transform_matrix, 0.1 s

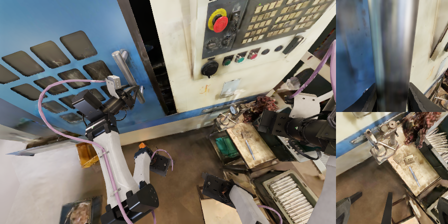R 273 -249 476, 46 1 -89, 1 -100 0, 90. L 267 295 538, 96 -24 -16, -22 -96 15, 29. Camera 55 -6 890, 35 29 -89, 33 -93 -17
right matrix: 0.887 0.014 0.462 0.273 0.010 -1.000 0.011 -0.249 0.462 -0.005 -0.887 0.476; gripper: 0.090
left matrix: 0.195 -0.217 0.957 0.267 0.111 -0.964 -0.241 0.295 0.975 0.153 -0.164 0.538; gripper: 0.029

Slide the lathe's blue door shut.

left matrix: 0.190 -0.199 0.961 0.273 0.126 -0.966 -0.225 0.291 0.974 0.164 -0.159 0.539; gripper: 0.000
